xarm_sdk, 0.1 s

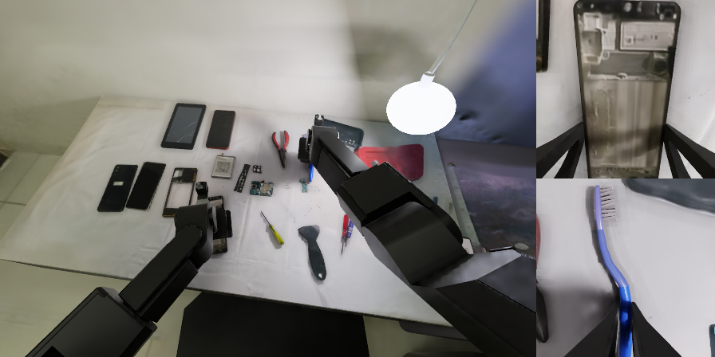R 659 -117 18, 29 -3 -96, -11 -99 0, 11. L 421 173 18, 18 3 -98, 17 -99 0, 73. Base. Camera 218 23 644, 50 0 -86, 1 -100 1
right.set_servo_cartesian([658.6, -117.2, 18.4, -179.9, -17.2, -6.3])
right.set_gripper_position(97)
left.set_servo_cartesian([421.1, 173.3, 17.5, -180.0, -10.7, 9.6])
left.set_gripper_position(618)
base.move(0.0, 0.0, 0.0)

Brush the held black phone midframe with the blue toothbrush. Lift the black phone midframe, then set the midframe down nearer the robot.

right.set_servo_cartesian([658.6, -117.2, 18.4, -179.9, -17.1, -6.3])
right.set_gripper_position(0)
left.set_servo_cartesian([421.1, 173.2, 17.6, -180.1, -10.8, 9.7])
left.set_gripper_position(546)
base.move(-0.1, 0.0, 0.0)
